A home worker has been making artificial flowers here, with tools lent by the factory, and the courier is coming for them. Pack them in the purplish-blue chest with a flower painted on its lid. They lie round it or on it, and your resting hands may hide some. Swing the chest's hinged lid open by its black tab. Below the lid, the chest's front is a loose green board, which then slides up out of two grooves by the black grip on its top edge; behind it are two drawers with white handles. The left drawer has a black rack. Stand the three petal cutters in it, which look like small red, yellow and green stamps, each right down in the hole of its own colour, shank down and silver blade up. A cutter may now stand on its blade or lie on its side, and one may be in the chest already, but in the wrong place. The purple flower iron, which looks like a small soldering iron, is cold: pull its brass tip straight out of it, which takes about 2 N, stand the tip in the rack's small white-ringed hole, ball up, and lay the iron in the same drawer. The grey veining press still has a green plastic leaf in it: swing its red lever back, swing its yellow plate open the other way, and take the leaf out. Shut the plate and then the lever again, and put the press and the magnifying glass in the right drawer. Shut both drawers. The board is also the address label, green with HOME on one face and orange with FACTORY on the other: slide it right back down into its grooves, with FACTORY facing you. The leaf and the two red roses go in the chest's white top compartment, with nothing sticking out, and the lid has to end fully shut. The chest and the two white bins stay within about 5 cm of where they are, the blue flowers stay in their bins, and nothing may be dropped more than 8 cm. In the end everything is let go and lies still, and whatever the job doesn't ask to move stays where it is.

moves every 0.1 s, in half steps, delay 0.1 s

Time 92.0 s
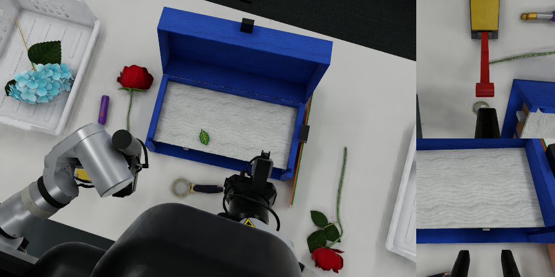C578 R522750279514575565598500479038e565683203 L450739278501600500511499599000e396683240

L505524496
L501528496
L498532494
L498532492e492494509
L498520492e490492514
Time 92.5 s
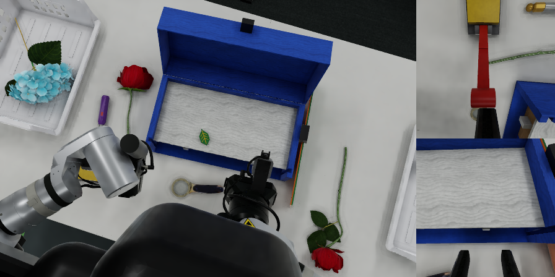C578 R522750279514575565598500479038e565683203 L451746278501600501511499599000e395682243

L492510496
L493508498
L482504497
L474498496
L475494501e475482508
